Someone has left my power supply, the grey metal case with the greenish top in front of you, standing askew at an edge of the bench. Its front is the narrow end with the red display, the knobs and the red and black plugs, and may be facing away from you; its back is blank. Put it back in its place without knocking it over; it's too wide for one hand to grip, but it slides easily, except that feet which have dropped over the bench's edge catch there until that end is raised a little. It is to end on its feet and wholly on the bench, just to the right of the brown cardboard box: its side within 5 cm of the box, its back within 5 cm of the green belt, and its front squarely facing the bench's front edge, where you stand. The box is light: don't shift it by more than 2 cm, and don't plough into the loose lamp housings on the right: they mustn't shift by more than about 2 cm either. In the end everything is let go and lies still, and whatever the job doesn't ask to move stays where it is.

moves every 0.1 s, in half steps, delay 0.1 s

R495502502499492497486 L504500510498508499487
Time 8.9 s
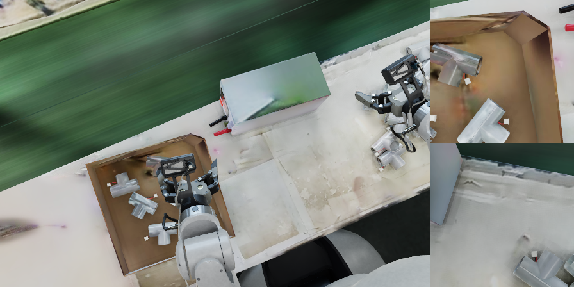C580 R593738334458557571585498552121e651735227 L481741282479562576597504524121e518731167

R489502506497484497486 L509500521496514500487
R484504513497474492461 L509500536493524501461
R478504517496466490468 L517502550493534501468
R471506523493458486460 L518500563490540503460
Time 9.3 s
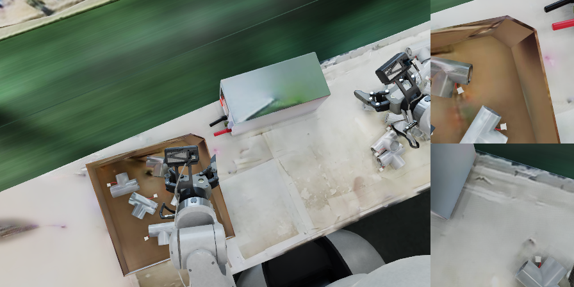C580 R588740335448562559574497567081e653733235 L484742289492566575600504506082e512730174

R469504529493452486460 L522502569488546502460
R467504530493450484460 L521498575488548502460
R469504529493450484460e523448613 L520500575486546503460
R465504527493450484461e523436615 L520498573488546504460e421444593
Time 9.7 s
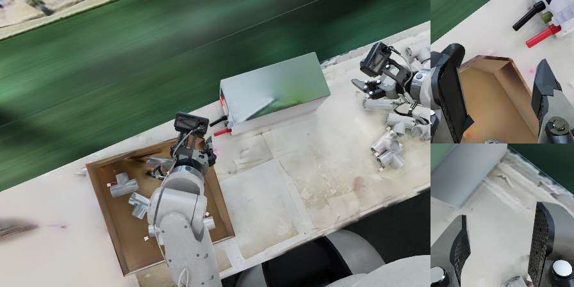C580 R580741338437570533544497590025e655727254 L489743303517573567596504472027e499724190

R473506530494450483475 L522498574488548502474e424432592
R474504528493456484494 L514500562488542504492
R474502526494464489500e484436582 L512498556490534503500
R480500518497474492500e497444561 L511498541493524501500e470444559
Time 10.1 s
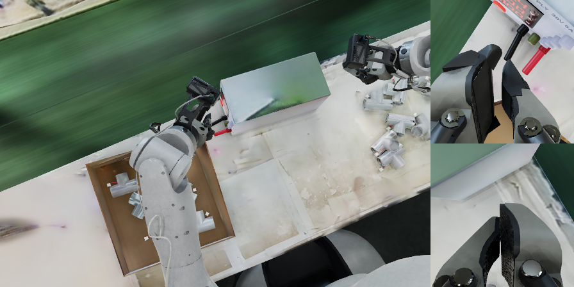C580 R574743342436577509513499599000e654717271 L493744315534578553583502444000e488714206

R494502515499482491500 L510498530494516500500e467448539
R497500507500490496500 L497500512497508503500
R499498504e503488510 L498498506
Re505494504
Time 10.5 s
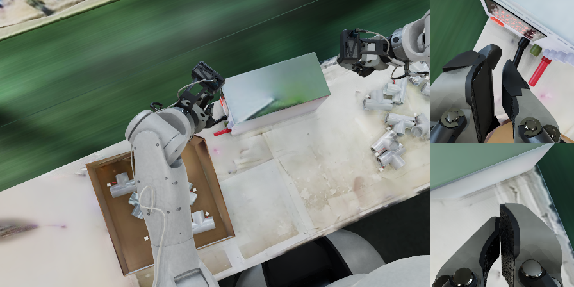C580 R573743344439579503504500600000e653711278 L495743319538579549579500438000e485707213

hold
hold
hold
R500524500 L500524500
R503548499 L500548500
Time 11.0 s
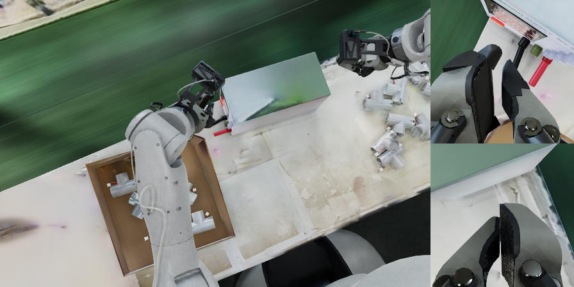C580 R573745344439579504505499600000e654711277 L494746319537578550579502438000e485707212

R498576495 L506578496
R496590494e507506492 L508590497e498502495
R483580489e505500498 L518580499e496498499
R487568490 L517566500
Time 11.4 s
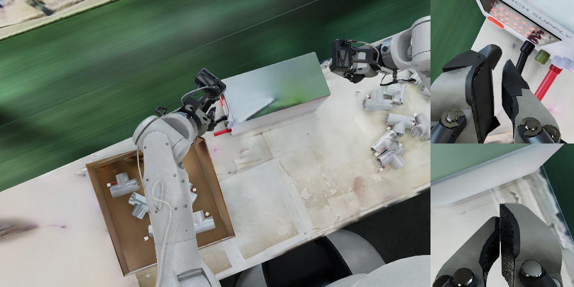C580 R572760343439579503504499600000e653713276 L496760319538579549579501438000e486709212

R473532491 L527532509
R465512486 L535514510
R463496485e496490509 L537496510
R462486487e499486513 L539486509e495492507
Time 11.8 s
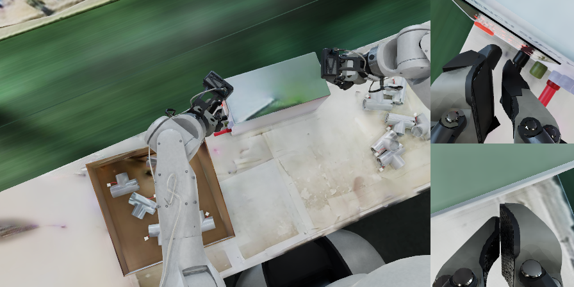C580 R567764342439579503505500600000e652713276 L501764321537579549579501438000e487709212

R476486486499496502500 L529486492e483496489
R478486480500492504500 L531488476503506497500
R482486471500486504500 L539488456505506493500
R483488463499482504500e514486508 L544490438505506493500
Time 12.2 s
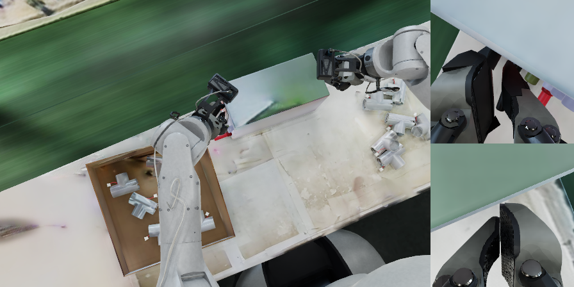C580 R567763341441581503503499600000e653711278 L503763316535580549580502439000e484710206

R481490456499478504500e517482511 L552492420505506493500
R482492454499476502500 L556492408505506493500
R479490451499474504500 L560494404503508493500
R475492449499474504500 L560494405503508493500
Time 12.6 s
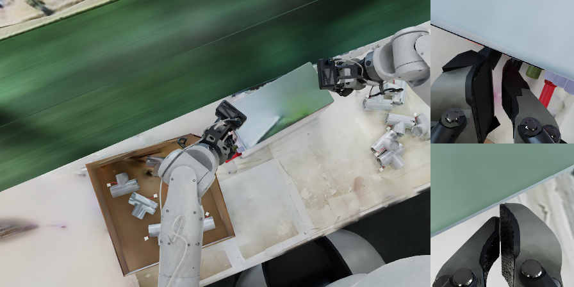C580 R567763335442582495491499600000e655708279 L509763299537579549579502438000e481714190

R472492448499472504500e501482513 L563492407506506491500
R468492446499472504500e500476517 L565492408506506491500
R466492445497470503500 L569492409506506491500
R464492445497468503500 L570490412506506491500
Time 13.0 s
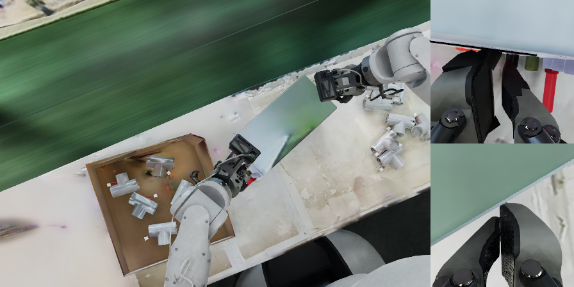C580 R566763329445583487475499597000e656703283 L517764280539578550577502437000e479713172

R460492445497470503500 L570488418506506491500
R460494445497470501500 L568486428507506492500
R456494448497470503500 L566484438507506492500
R456494450497468501500e459420542 L565484446506504491500
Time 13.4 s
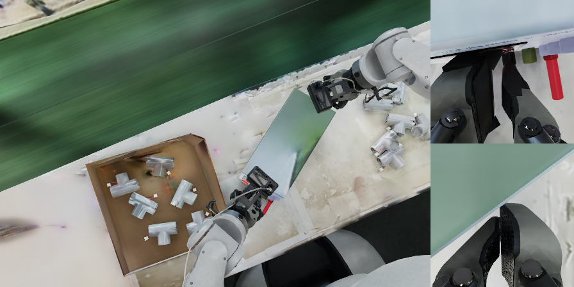C580 R561763324448583479461498592000e653693289 L527765264541576549575501434000e479710158

R455494452498468499500e443418540 L561482460507504492500
R451494455498468499500 L560482468508504490500
R454494458496474500500 L548482483507502492500
R460496460494478500500 L535482495507500494500
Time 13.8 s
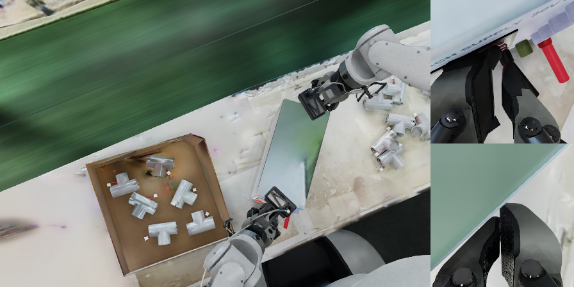C580 R556762322453584473447497585000e644679295 L537765255545575549574500433000e480708151

R474498474493484501500 L520486493506500496500
R483502489496490500500 L512488487506500496500
R494504504496494499500 L500490478
R503504520e446470500 L493496469e496476466
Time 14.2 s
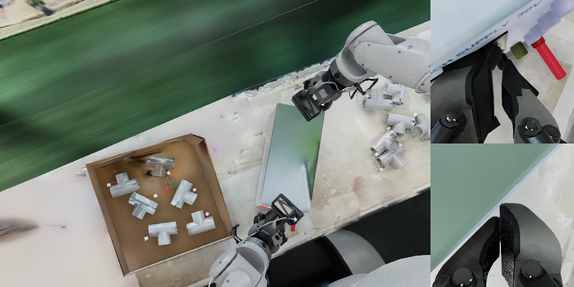C580 R552762321454582468442499582000e635673296 L539763252546572552574501433000e480707148

R505502519 L494502476e501486477
R504502512 L499500491
hold
hold
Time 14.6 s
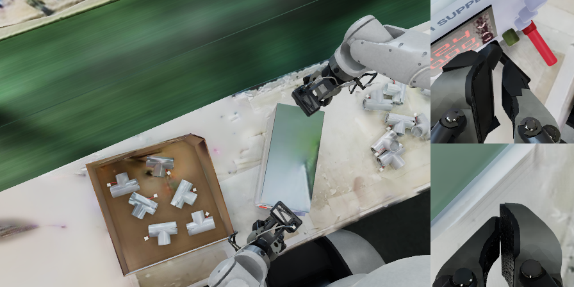C580 R553763323455583468441500581000e631670296 L539763250546572552574501433000e479704145

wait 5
R512498507499506502500 L481498499500508500500
R524494516499512504500 L465494497500514500500
R552490521500522504500 L427492505500522500500
R571488518500528506500 L411490507500532500500
